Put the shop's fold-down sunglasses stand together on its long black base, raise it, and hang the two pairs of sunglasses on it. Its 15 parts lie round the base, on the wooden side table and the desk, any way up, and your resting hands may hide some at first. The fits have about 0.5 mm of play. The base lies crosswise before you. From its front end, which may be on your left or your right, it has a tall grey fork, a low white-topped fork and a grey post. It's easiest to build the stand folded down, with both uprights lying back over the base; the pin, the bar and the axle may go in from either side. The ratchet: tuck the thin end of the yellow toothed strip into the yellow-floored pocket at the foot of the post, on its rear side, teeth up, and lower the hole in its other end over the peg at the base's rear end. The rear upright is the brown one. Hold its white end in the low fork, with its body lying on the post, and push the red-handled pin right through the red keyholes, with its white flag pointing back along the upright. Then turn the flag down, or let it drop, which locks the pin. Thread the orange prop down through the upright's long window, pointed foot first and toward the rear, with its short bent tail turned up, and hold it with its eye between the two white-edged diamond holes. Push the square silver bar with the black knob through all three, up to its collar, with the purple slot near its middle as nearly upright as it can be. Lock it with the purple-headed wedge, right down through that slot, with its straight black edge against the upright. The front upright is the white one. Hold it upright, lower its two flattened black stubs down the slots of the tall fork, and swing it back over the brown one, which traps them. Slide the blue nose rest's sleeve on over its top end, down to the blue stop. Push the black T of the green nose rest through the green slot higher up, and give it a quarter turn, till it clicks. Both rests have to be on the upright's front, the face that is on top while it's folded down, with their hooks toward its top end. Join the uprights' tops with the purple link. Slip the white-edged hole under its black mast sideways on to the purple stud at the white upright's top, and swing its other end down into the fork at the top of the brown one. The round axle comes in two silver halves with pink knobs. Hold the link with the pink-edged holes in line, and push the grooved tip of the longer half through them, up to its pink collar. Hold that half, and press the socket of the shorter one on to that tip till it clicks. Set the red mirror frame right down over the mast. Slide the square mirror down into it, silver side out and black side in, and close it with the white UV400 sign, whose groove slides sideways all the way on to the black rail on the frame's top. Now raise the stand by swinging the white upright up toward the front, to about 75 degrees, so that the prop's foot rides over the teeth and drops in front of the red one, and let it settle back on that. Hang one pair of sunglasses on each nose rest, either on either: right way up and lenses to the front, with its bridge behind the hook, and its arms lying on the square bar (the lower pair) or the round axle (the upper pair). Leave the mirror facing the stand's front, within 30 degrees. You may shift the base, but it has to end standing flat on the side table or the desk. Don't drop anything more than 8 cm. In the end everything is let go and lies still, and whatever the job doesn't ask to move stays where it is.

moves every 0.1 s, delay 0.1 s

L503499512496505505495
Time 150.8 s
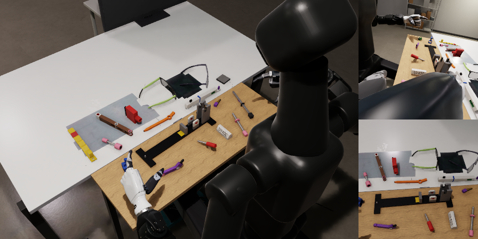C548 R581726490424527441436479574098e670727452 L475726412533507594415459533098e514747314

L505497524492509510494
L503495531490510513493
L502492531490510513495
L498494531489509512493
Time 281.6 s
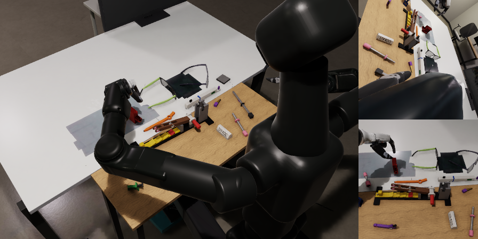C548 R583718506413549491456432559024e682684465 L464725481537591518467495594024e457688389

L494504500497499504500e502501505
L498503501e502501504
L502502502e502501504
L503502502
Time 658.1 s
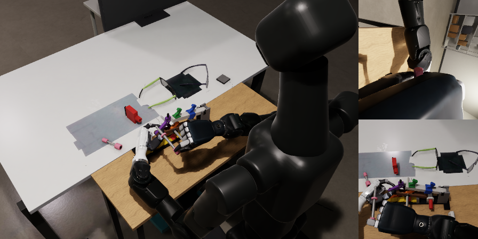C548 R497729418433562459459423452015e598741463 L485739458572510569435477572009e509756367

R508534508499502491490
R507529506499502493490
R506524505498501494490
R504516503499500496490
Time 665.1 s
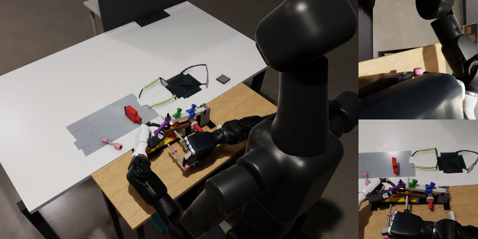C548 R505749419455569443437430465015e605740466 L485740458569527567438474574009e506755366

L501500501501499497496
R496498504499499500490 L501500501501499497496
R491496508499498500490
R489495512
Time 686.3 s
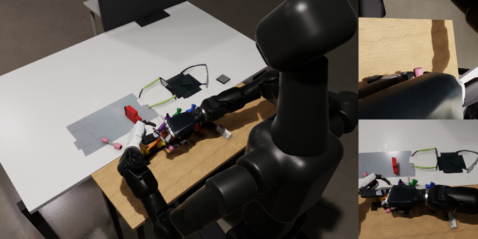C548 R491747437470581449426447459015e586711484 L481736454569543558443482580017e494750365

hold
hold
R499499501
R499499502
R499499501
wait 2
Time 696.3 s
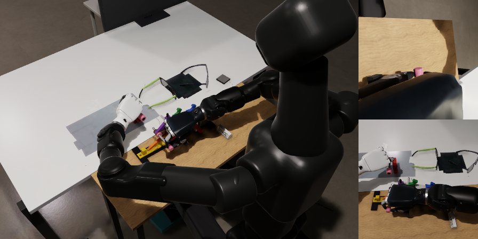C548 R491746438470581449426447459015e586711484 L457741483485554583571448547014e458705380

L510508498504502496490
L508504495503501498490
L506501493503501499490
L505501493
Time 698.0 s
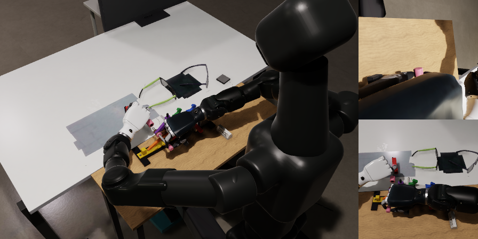C548 R491746438470581449426447459015e586711484 L464743480492548587570441539014e459711377

hold
L503502496498501499490
L505504492497501498490
L503504493497501499490
L502503495
L501502496
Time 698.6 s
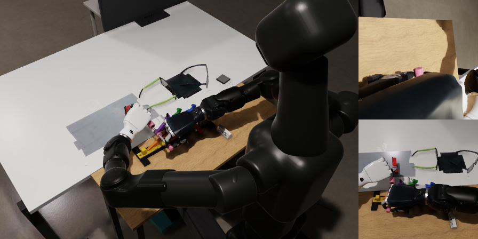C548 R491746438470581449426447459015e586711484 L465743478493549587570441539014e458710376

L502501497
L501501496
L502502497
L502504498
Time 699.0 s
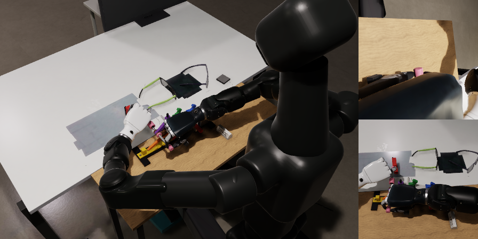C548 R491746437471581449426447459015e586711484 L465743477492549587570441540014e458710375

L503505499
L503505499
L503505498498501498490
L504506498496501497490
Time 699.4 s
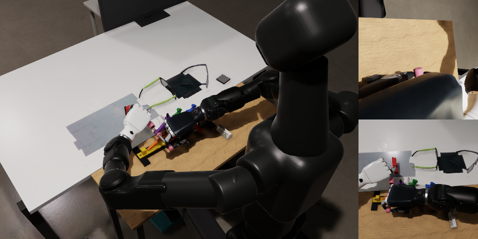C548 R491746437471581449426447458015e586711484 L465744477492550586570441540014e458710374

L505507497495501496490
L505507497494501496490
L506506496495501497490
L506505496496502498490
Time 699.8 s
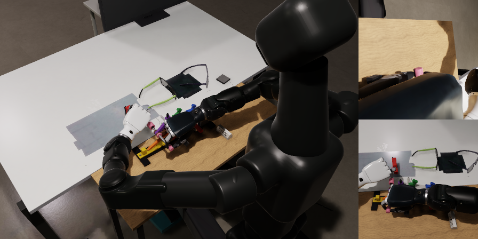C548 R491746437471581449426447458015e586711484 L465745477493554584568441544014e458710374

L507505495497502497490
R499500502 L508505495497502497490
R499500502 L507505495497502498490
R499500502 L508505496498503498490
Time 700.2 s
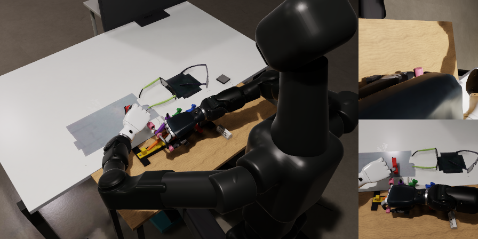C548 R492746437471580448426447458015e586711484 L465745476493556583566441545014e457709374

R499500502 L508505497498503498490
R499500502 L508505497498503498490
R499500502 L508505497498502499490
R499500502 L508505497498502499491
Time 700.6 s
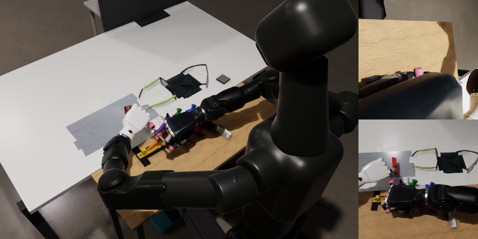C548 R492746437471580448426447459015e586711484 L464745476493556582566441546014e457709374

R499500502 L508504497499502499491
R499500502 L508504497499503499491
R499500502 L508504497499503498491
R499500502 L508504497499502498491
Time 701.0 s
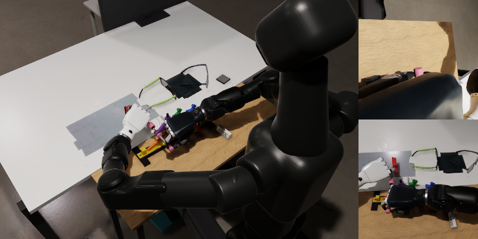C548 R492746437471580448426447458015e586711484 L464745476494556583566440546014e457709374

R499500502 L508505498
R499500502 L508505498
R499500502 L508504498498502499491
R499500502 L508504498498502499491
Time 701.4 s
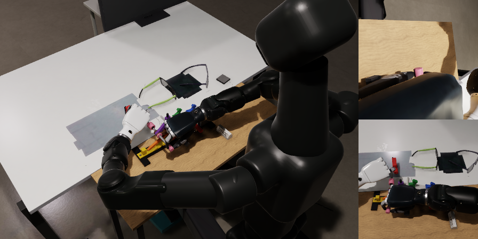C548 R492746437471580448426447459015e586711484 L464745476494556582566440546014e457709373

L508504498499503499491
R499500502 L508504498499503499491
R499500502 L508504498499503499491
R499500502 L508505498
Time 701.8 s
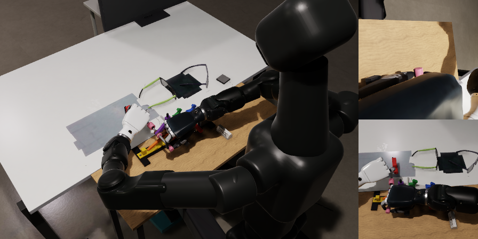C548 R492746437471580448426447459015e586711484 L464745476494556583566440546014e457709373

R499500502 L508505498
L506505502
R500500502 L504505506
L503505507
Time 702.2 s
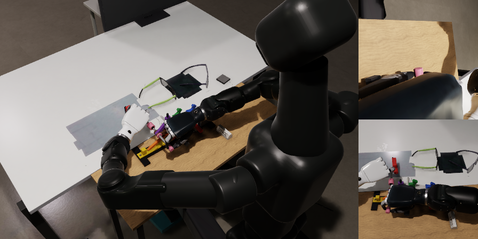C548 R491746437471580448426447459015e586711484 L464745476495556582566440545014e457709374

L502504507
L500501508
L497501510
L499500509
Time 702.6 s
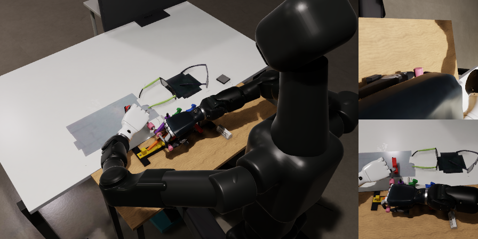C548 R491746437471580448426447459015e586711484 L464747478497557582566440545014e458709377

L502499505
L503498501
hold
hold
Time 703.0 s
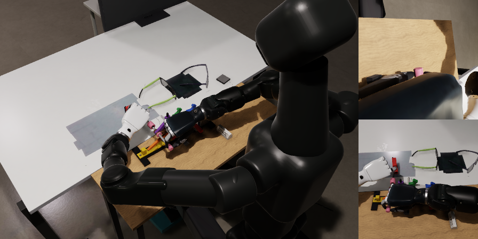C548 R491746438470580448426447459015e586711484 L465746478498557582566439544014e459709378

L497499501
L497499501
L498499501
L498500500
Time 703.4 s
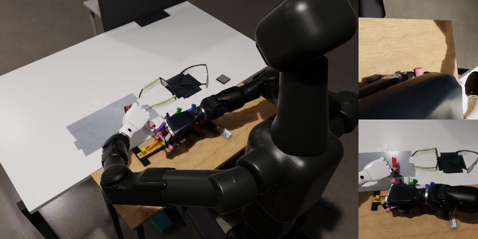C548 R491746438470580448426447459015e586711484 L465746478497557582566440544014e459709378

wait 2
L500498501501501501491
L501497501502503502491
L502496501502504502491
L502496502502504501491
L503497502501503501491
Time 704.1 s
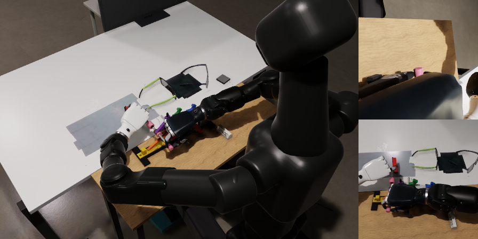C548 R491746438470580449426447459015e586711484 L463744478498555584569440540014e458708378

L504500503
L506501502
L506501502
L506501502
L505501502
L504501501
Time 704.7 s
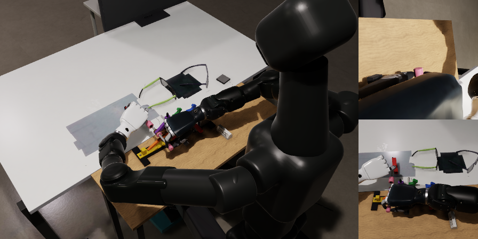C548 R491746438470580449426447459015e586711484 L464744478499555584570441540014e458708379

L503501501
hold
hold
hold
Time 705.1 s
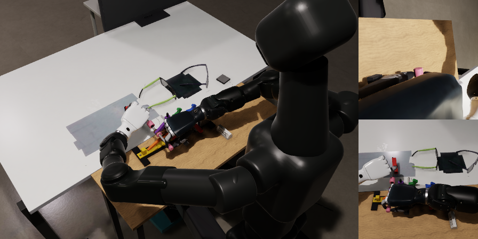C548 R491746438471581449426447459015e586711484 L465744479499555584570441540014e459708379

hold
L500499498499501499491
L500498497498502499491
L499498497
L498497497
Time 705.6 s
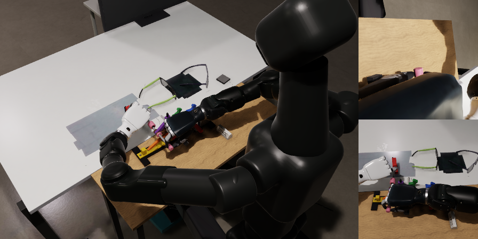C548 R491746438471581449426447459015e586711484 L466745478502556582570441539014e458708379

L498498496
L498498495
L498499496
L498501497
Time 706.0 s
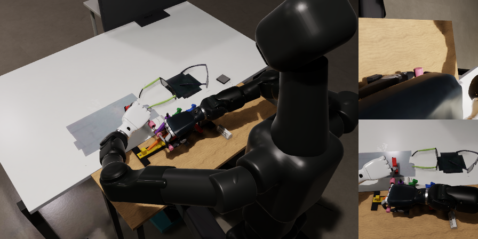C548 R491746437471581448426447459015e586711484 L466744478501556583571441539014e458707379

L499503497
L499502497
L499503496498500498491
L500503496497500497491
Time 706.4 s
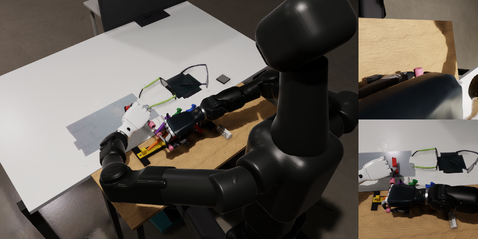C548 R491746437471580448426447459015e586711484 L466745478502557582570441540014e458707379

L500504495495500497491
L500504495495500497491
L501503495497500498491
L501502496e498494500
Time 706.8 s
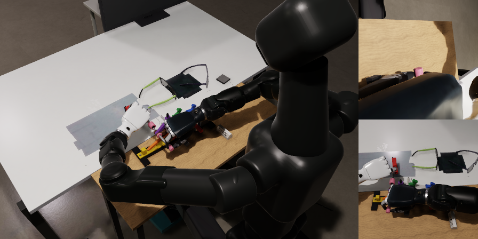C548 R492746437471580448426447459015e586711484 L466746477502560580568441543014e458707379

L501502496e498495500
L501501496
L501500497
L501500497
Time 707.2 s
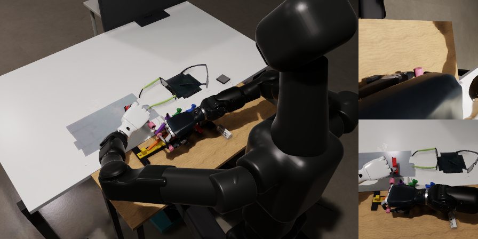C548 R492746437471580448426447459015e586711484 L466746477502561580568441543014e457706379

L501500497
L501500497
R499500502 L501501498
R499500502 L501501498
R499501502 L501501498
R499501502 L501501498
R499501502 L501501498
L501501498
R499501502 L501501498
R499501502 L501501498
R499501502 L500502501
R499501502 L499502503
